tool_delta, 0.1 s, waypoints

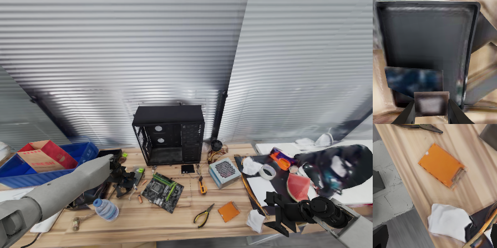R 344 656 161, -45 87 21, 42 0 91, 89. L -420 832 381, -6 100 1, -11 1 -99, 28. Base. Camera 877, 0 67 74, 100 0 0

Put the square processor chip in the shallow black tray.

R501499500499499501500 L505498507500501500498 B500500500
